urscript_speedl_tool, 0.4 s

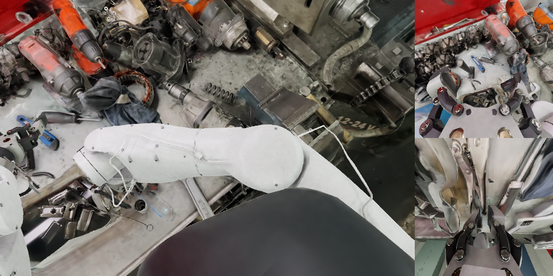R -187 914 199, 0 100 -1, 72 0 70, 16. L -384 670 264, -24 57 79, 96 0 29, 120. Camera 941, 0 94 33, 100 0 0

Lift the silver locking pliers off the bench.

speedl(in_tool([0.001, 0.000, 0.023, 0.00, 0.00, 0.00]), a=5) # right
rq_move(223) # right
speedl(in_tool([0.000, 0.000, 0.000, 0.00, 0.00, 0.00]), a=5) # left
rq_move(0) # left
